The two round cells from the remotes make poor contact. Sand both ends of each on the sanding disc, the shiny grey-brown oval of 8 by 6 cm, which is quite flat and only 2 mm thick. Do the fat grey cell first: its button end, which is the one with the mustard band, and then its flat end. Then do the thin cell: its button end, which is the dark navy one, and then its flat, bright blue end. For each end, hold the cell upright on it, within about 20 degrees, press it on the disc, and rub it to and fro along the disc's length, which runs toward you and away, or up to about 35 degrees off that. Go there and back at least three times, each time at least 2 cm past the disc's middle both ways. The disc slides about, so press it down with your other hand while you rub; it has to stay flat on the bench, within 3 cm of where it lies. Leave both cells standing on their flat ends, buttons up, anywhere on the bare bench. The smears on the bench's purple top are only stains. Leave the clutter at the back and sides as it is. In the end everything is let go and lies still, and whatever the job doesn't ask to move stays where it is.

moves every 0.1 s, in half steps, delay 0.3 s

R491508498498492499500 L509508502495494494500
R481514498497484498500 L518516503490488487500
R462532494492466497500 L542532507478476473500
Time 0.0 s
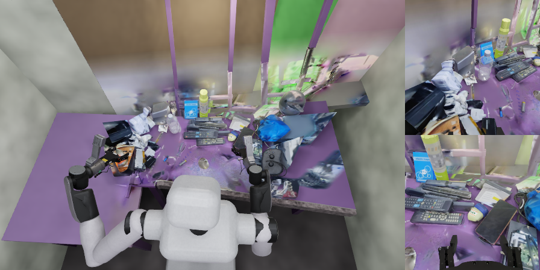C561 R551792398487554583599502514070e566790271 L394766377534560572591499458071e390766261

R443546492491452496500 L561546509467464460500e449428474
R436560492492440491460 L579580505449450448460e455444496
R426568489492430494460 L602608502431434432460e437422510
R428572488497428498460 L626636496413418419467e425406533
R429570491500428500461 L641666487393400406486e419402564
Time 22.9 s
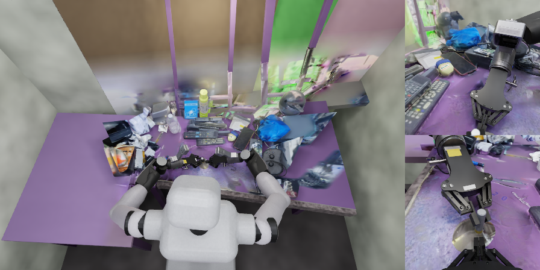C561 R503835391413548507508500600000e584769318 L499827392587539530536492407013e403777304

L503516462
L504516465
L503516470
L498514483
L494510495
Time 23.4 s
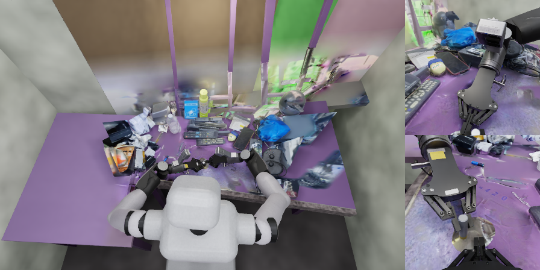C561 R503835391413548507508500600000e584769318 L501827385587538530536492407013e402778299

L491510508
L487510520
L484510528
L484510531
L484514531
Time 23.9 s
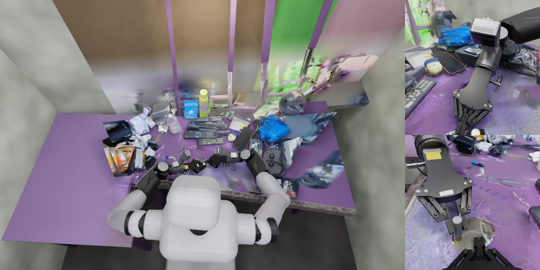C561 R503835391413548507508500600000e584769318 L501827384588539529535491407013e402778299

L484518531
L483516529
L483514529
L481512528
L482512527
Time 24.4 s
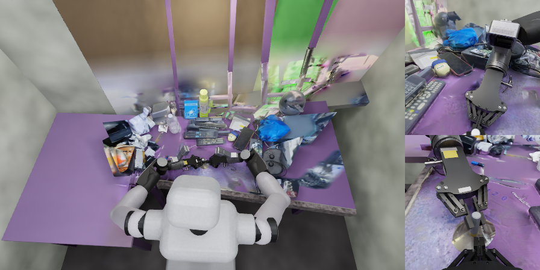C561 R503835391413548507508500600000e584769318 L500827391588538529534491407013e404778303

R500502500 L485512523
L490516507
L493520492
L497520480
L500518470e498510473
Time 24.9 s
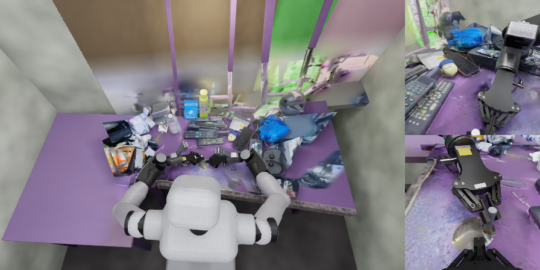C561 R503835391413548507508500600000e584769318 L498827397588538529535491407013e406778307

L502518461e496510469
L506518459
L506516459
R498500499 L503516460
L505516461
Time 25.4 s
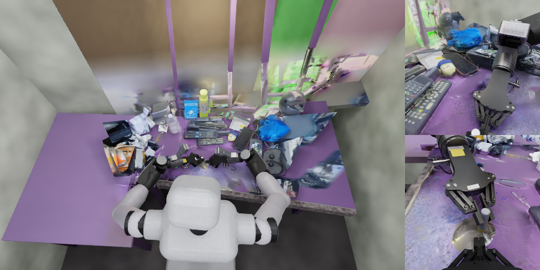C561 R503835391413548507508500600000e584769318 L499827394587538531536492407013e405779303

L503516462
L503516462
L502516471
L501516476
L502516474
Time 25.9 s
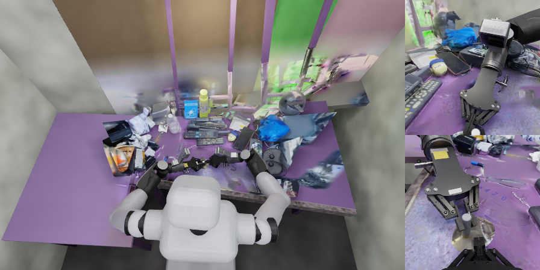C561 R503835391413548507508500600000e584769318 L501827387587538530536492407013e403779299

R500474500 L500480477
R500448500 L497444485
R500458503 L496452499
R501482506 L499486502
R499498504 L498508499
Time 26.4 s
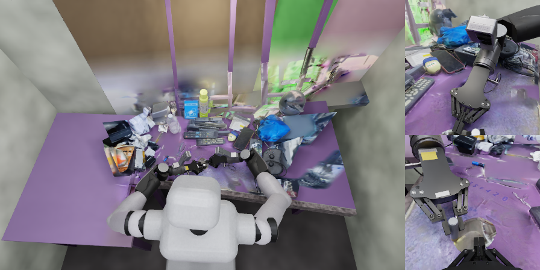C561 R503833390413549506508501600000e585768317 L502824382587540529536490407013e402778296

R499500504 L498508499
R500500500 L500500500
R500500500 L500500500
hold
R499496502
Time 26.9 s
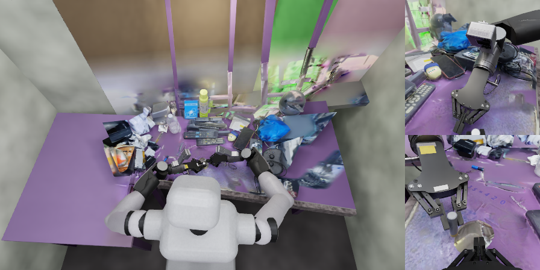C561 R503830390413549506508501600000e587767317 L501820382587540529536491407013e400777296

R496494502
R496496502
R499496502
R499496502
hold
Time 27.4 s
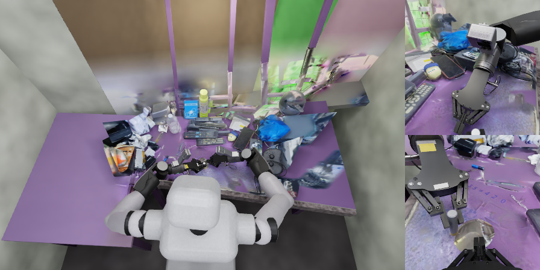C561 R503831390413549507508500600000e587768316 L501820382587540529536491407013e400777295

hold
R504492501494508501500 L499498504494494495490
R509486502489516502500 L500496507490486490490
R521476499477536507500 L499490514477470477490
R528464499468552513500 L499486517465458466490
R537458491459560521530 L500482523458450456490
R540452490455566529530 L501480526454446445490
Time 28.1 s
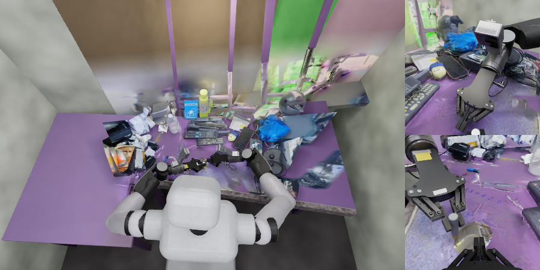C561 R504827392413547513518507598000e590767313 L501819384586537535543483411013e402779293

R535460487455566533522 L499480527454448438490
R527464485455564539505 L498482526455450433490e605532429
R517474485458562548500e484536399 L495482529459454428490e612524439
R510478487460560553500e462546401 L497482528463456424490
R497488488462558559500 L495486526471464430490
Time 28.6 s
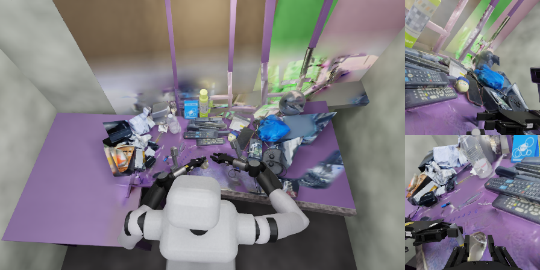C561 R513814393420536548560551561029e599770292 L500814391576516562553430453013e417787278

R489488492467556563500 L497488523477472435490
R479500491472550567500 L497492518486482456490e523502503
R472502494475546569500 L500496510492490474490e493502510
R474510495482536557500 L502498504497498490490
R475512496487526543500e412526463
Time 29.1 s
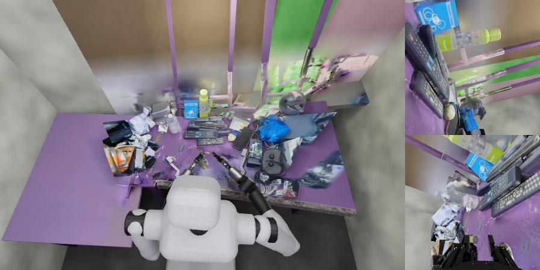C561 R514808393440519578539592508029e588780270 L499809398556494583507401489013e440790268

R482514497492514524500e441514478 Le473500512
R490512497496508512500 Le466500515
R498508499
R497504498
hold
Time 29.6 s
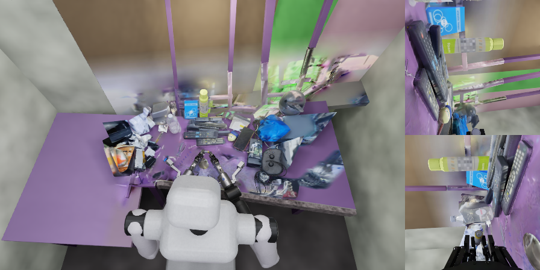C561 R509809393455508589501600491029e569787261 L499809399553492585499400492013e437790270

hold
hold
hold
hold
hold
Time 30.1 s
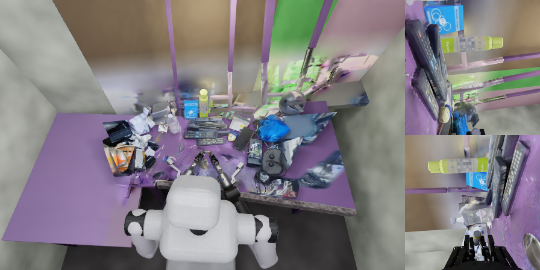C561 R508809393456508590499600491029e567787260 L499808399553492584499400491013e435790271

hold
R496500505501500498500
R492498511500500497500
R485496523
R480494530502498497500
R482496527502498497492
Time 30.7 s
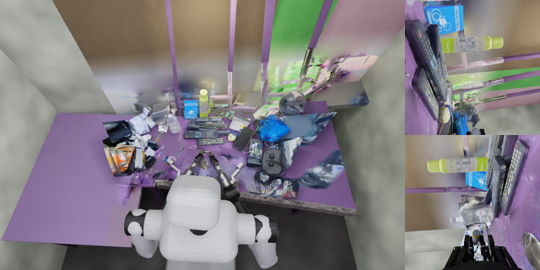C561 R508810393456509590500600490029e567788261 L499808399553492584499400491013e435790271

R488498519500500500492
R494498511500500500473
R499500504500500500477
R500500503500500500487
R500500503500500500487
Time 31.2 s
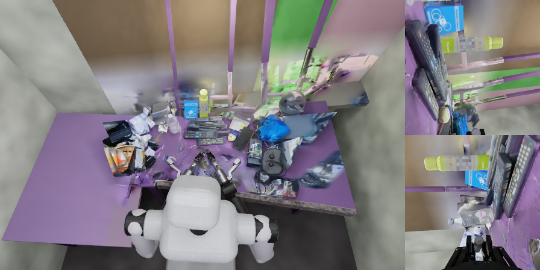C561 R504809398456509589502600490018e565789265 L499808399553492584499400491013e435790271

R500500503500500500487
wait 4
L501502498500500500519
L501502498500500500519
L500500500500500500515
hold
hold
hold
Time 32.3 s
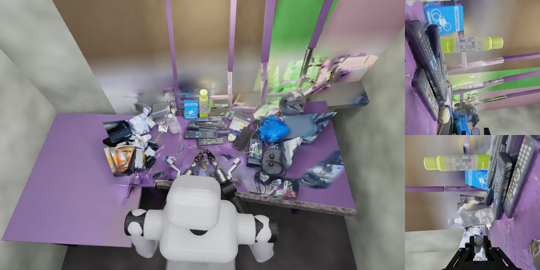C561 R504809398456509589502600490013e564789266 L499808399553492584499400491030e435790271

hold
L497500500
L493500500
L479502501
L468500503e466498505
R498502499502496491490 L465502503503502510500e455496506
R497504498504492485490 L470502500507504520500
R494508498510478467490 L474506495513510542500
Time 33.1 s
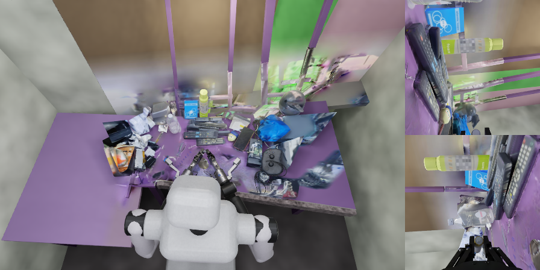C561 R504809398456509589502600490013e565789267 L497809399553493585499400492031e433790271

R491512498512466451490 L476512489516514562500
R496516502519458442490 L478518486523522575468
R492516501524452438490 L486520482529530580468
R494520501529448439490 L493530482534536581482
R494516501532444441490 L502534481533542578500
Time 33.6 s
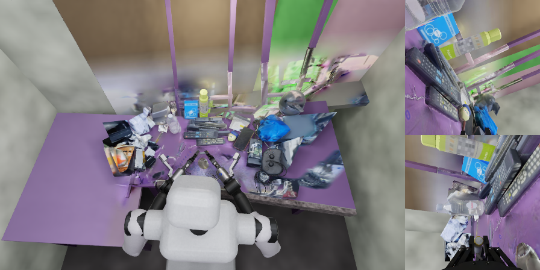C561 R502812398443517581530595501013e574787273 L490812397561506579535408480025e419787273

R499520504536442447490 L509542482536548575500e452474554
R498518506538442451490e530462583 L515546484538550572500e466478557
R500522507540440455490e517464583 L519548485532546560500
R495516506541438463490 L522546487530546550500
R498518509543438467490 L516532492520534533500
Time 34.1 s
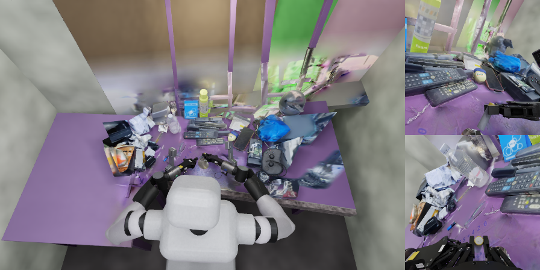C561 R499817396422533553560562550013e588778292 L490823392573534560569464437000e402780284

R498518506545436471490 L510516497512520517500
R497516508540442477490 L504506501507510508500
R496512509535448484490
R496508509524464491490
R497504508514478495490
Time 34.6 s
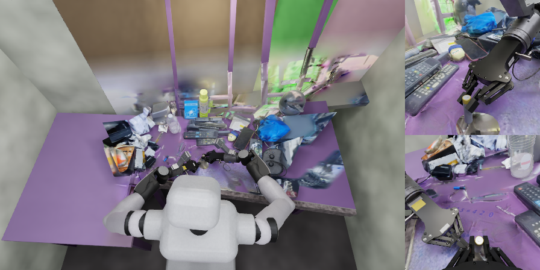C561 R497823395412544518528517594013e588770312 L494832389575548545552499415000e398777295

R500504503505490496490
hold
hold
hold
hold
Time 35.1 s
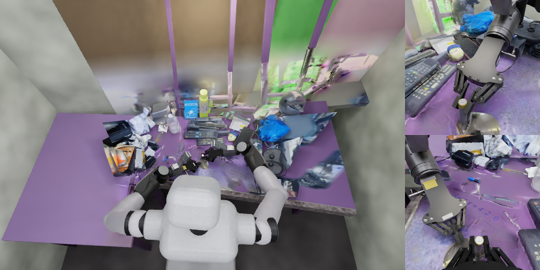C561 R496824396412548504505501600013e582766323 L494832389575548545551500414000e399776296

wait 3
R501502498 L500502500
R503508500500500503490 L500508500
R503512500 L500512500
R502516497 L502512501
R498514496 L503510500
R498514496 L503510500
R498512496 L503510500
R499510494 L501508498
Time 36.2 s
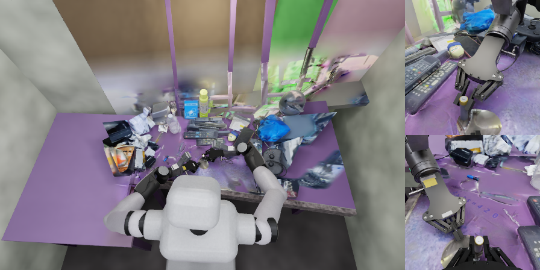C561 R497826396412547504505500600013e581767323 L493834389575548545551500414000e399777296

R501510488 L500508497
R502512484 L500508497
R506512472 L499508494
R508512463 L499508494
R509512464 L500508497
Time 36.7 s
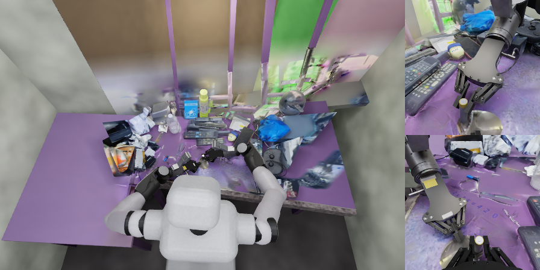C561 R497827396412547505505499600013e580767323 L494834389575548545551500414000e400777296

R509512464 L500508497
R509512462 L500508497
R509512464 L498508496
R509512464 L498506496
R509510462 L498506496
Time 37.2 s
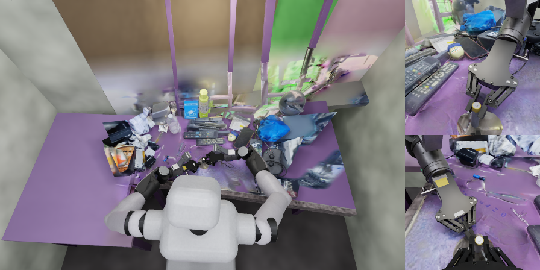C561 R498827390412546505505499600013e585768318 L494834390575548545551500414000e400777296

R511510463 L498506496
R509514469 L500506497
R508514473 L498506496
R505510484 L498506496
R504506495 L498506496
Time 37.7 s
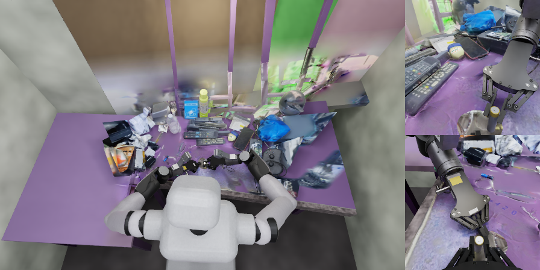C561 R499827384412546505505499600013e590768313 L494834390575548545551500414000e400777296

R500506507 L498506496
R497506520 L500506497
R497508528 L500506497
R498508529 L498506496
R498508529 L498506496
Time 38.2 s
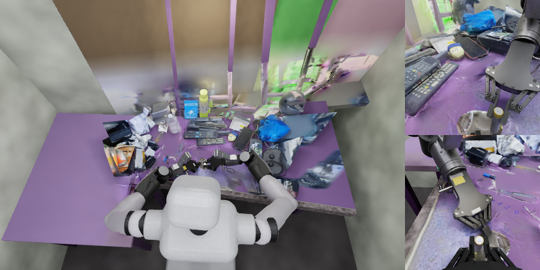C561 R499827384412546504504500600013e590768313 L494834390575548545551500414000e400777296

R498508526 L500506497
R498500526 L500506497
R498496529 L498506496
R498498529 L498506496
R495502524 L500506497
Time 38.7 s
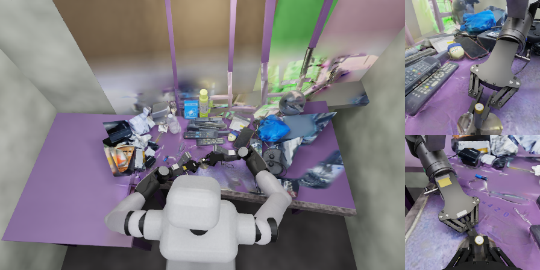C561 R497827390412547504504500600013e585768319 L494834390575548545551500414000e400777296

R493506520 L500506497
R496508505 L498504496
R502512491 L498504496
R505512476 L500504497
R508512466 L500504497
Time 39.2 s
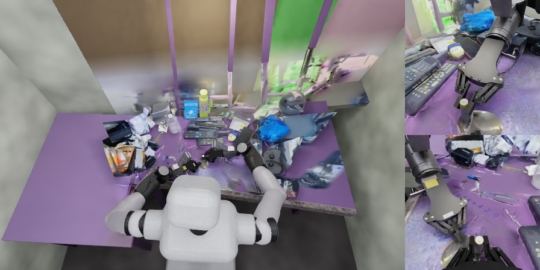C561 R497827396412547504505500600013e580767323 L494834389575548545551500414000e400777296

R511514463 L500504497
R511512463 L500504497
R509514462 L500504497
R509514462 L500504497
R510512460 L500504497
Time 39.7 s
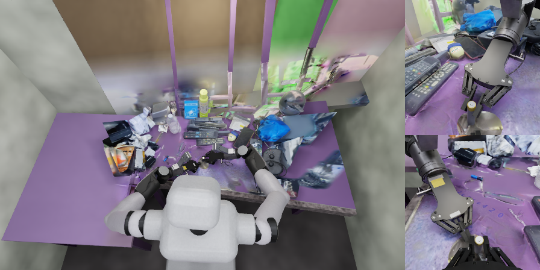C561 R497827392412546505505499600013e584767320 L494834389575548545551500414000e400777296

R512514458 L500504497
R510516460 L500504497
R508516466 L500504497
R509518469 L500502497
R506516482 L500502497
